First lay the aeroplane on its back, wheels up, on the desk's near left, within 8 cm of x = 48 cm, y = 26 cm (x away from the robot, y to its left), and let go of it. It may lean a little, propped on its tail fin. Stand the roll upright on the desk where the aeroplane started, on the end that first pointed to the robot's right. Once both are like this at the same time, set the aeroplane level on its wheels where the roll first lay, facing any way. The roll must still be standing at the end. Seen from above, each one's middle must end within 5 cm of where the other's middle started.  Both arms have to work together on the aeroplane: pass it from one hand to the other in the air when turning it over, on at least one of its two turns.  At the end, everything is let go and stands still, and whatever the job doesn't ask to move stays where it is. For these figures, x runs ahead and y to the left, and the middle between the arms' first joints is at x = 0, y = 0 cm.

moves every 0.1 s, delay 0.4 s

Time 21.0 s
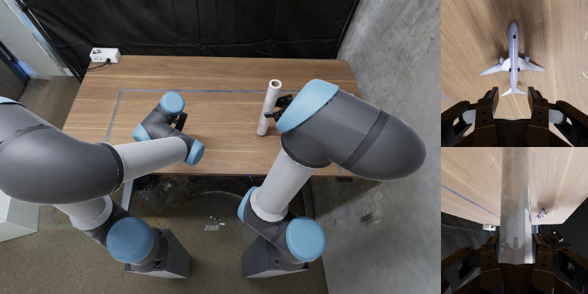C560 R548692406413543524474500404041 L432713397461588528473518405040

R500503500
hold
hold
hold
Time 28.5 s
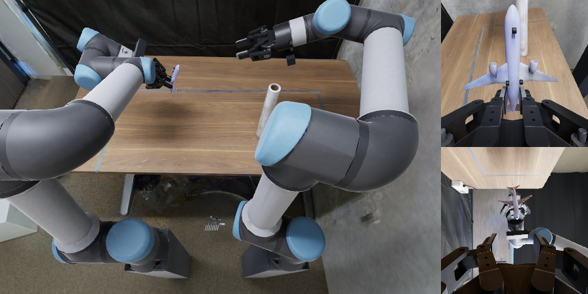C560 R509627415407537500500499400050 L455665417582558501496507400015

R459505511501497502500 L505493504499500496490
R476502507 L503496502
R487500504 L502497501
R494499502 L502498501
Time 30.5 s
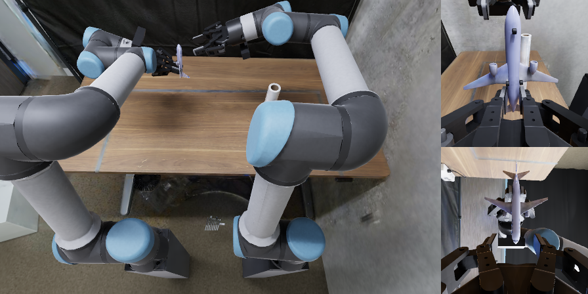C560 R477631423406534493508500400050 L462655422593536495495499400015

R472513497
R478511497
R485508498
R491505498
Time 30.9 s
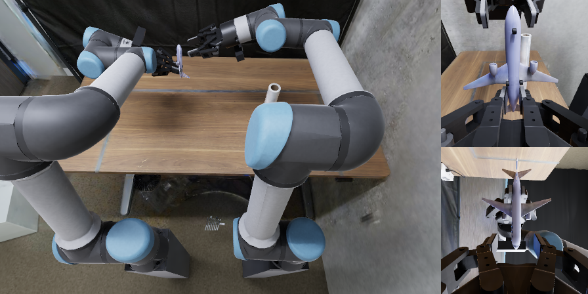C560 R473633423406534493508501400050 L462655422593536495495499400015

R495504499500501501460
R497503499500501501460
R498503499499500501460
R499502498
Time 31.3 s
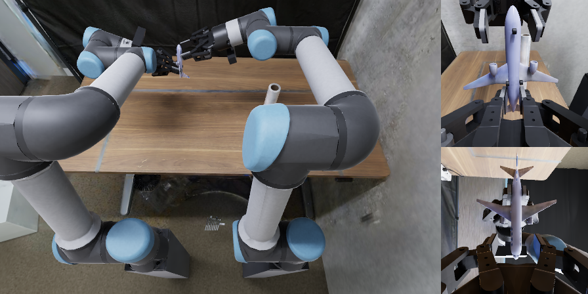C560 R466635422406534493508501400050 L462655422593536495495499400015

R499501498499500500460
R500501499500500500473
R500500499500500500485
R500500500500500500485
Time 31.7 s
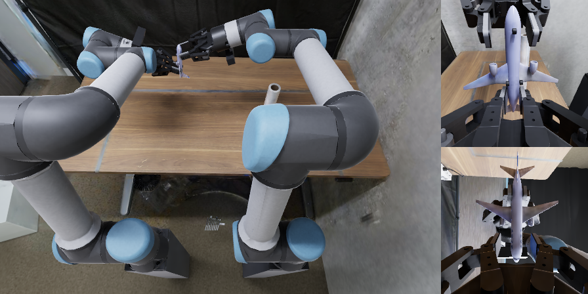C560 R465636423406534494507501400042 L462655422593536495495499400015

R500500500500500499485
hold
L500499500500500499535
L500499500500500499535
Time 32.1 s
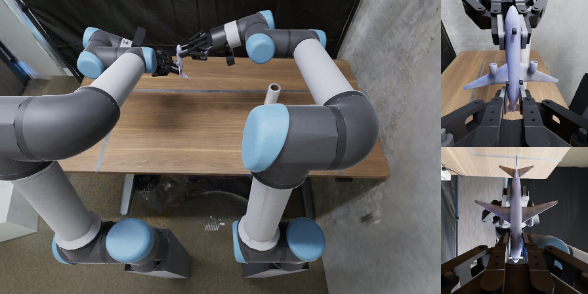C560 R465636422406533493507500400015 L462655422593536495495499400015

L500499500500500499535
L499499500500500500535
L492497499500500500528
R502499501 L484495498500500500513
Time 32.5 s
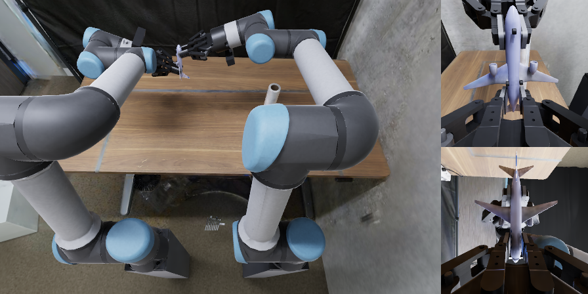C560 R465636422406533493507500400015 L462655422593536495495499400015

R508503505501500496490 L467490493
R514508510501500492490 L452486488
R523523521502500481490 L437484476500500501535
R530536530502501472490 L427483465501500501535
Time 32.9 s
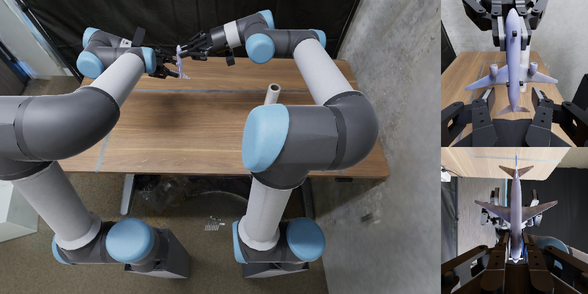C560 R465637422406534493507500400015 L462655422594535495495499400050

R531553539503501461490 L423486452501500501535
R531566545504501453490 L423489441501501500535
R526576548504501448490 L428492433500501500524
R523582549504501445490 L433495428500501500510
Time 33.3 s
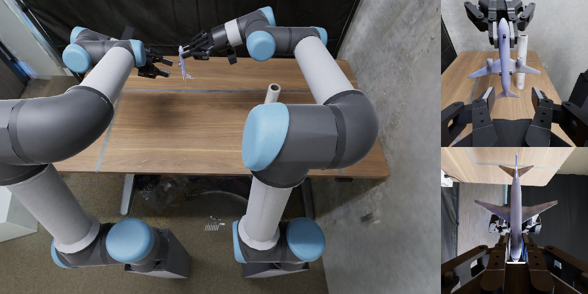C560 R467639424409541493508500400015 L451652419594535495495498400050

R519586547504501443490 L444497434
R516588545505501443490 L455499442
R514589542505501443490 L469500457
R512590539505500443490 L480501471
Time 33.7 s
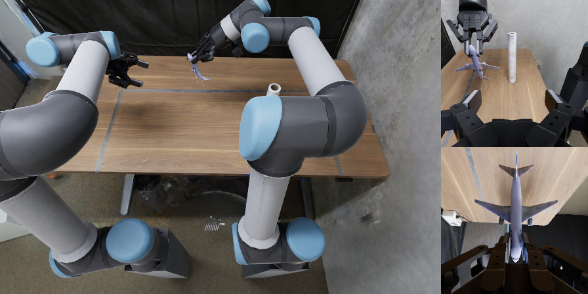C560 R474654433430571495508501400015 L433650406594535495495499400085

R510591535505500443490 L489500482
R508592532504500443490 L494500490
R506592527504500448490 L497500494
R505593523503500454490 L499500496
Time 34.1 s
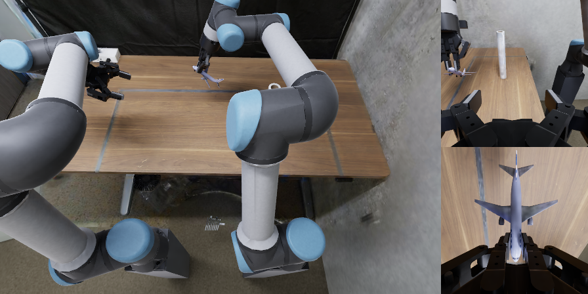C560 R478673443464593498508501400015 L423650394594535495495499400085

R503590517502500466490 L500500497
R502587513502500476490 L500500497
R501575508501500485490
R500564505501500492490
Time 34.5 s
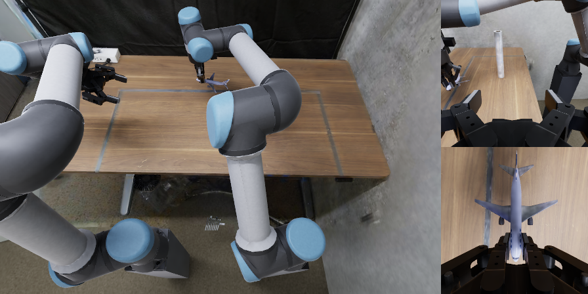C560 R480695451511599502508501400015 L420650390594535495495499400085

R500548503500500496490
R500537502
R500526500
R500518500
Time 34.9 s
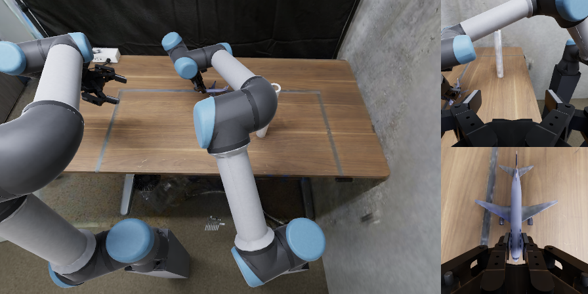C560 R481718455539592505508502400015 L420650389594535494494499400085

R500512499
R500509499
R501506499
R501505499
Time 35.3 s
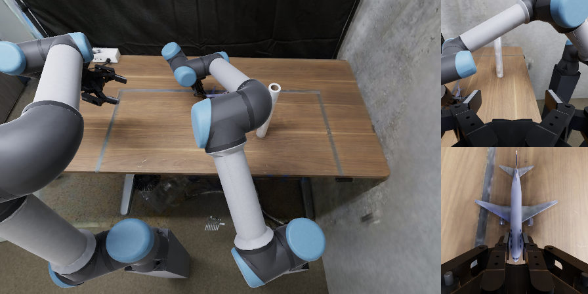C560 R481726456541591505508502400015 L420650389593535494494499400085

R501504499
R500503499
R500502500
hold
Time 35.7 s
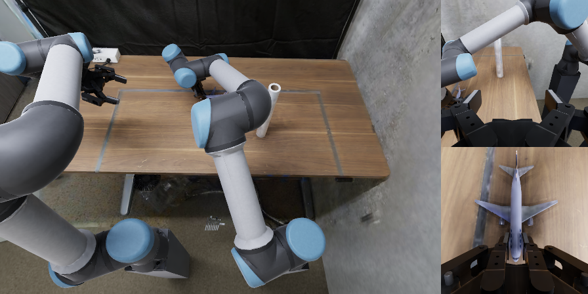C560 R481728456541591505508502400015 L420650389593535494494499400085

hold
hold
hold
hold
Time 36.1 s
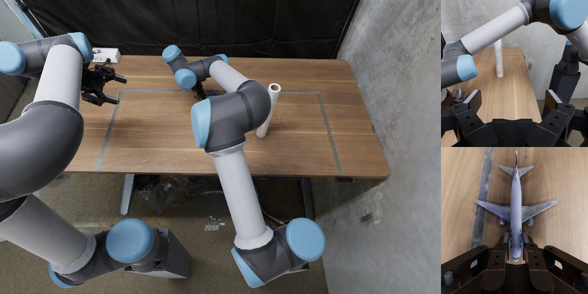C560 R481729455542591505508501400015 L420650389594535494494499400085

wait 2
R500498500500500500540
R500498500500500500540
R500498500500500500540
R500498500500500500540
R498493500500500500540
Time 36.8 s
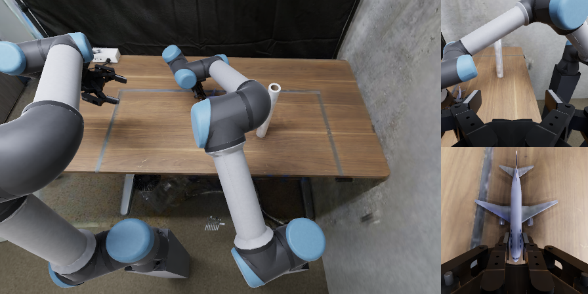C560 R481729455542591505508501400015 L420650389594535494494499400085

R495488500501500500540
R489476499501500500536
R484464499501500500530
R479453498501500500527
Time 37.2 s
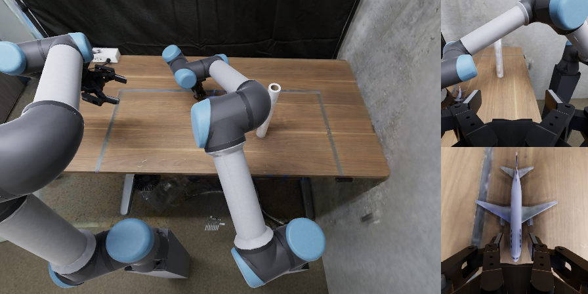C560 R481729455542591505508501400042 L420650389594535494494499400085

R475445498500500500518
R476447498500500500505
R478452498
R484465498
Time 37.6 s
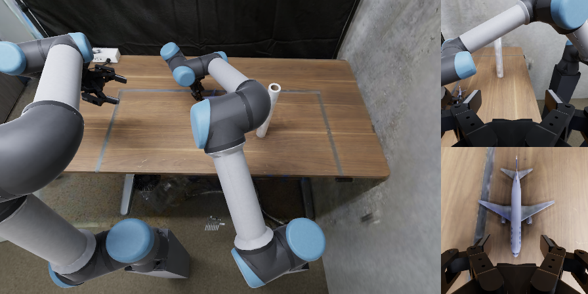C560 R479725455542591505508501400073 L420650389594535494494499400085

R489476498
R493485498
R496491499
R497494499
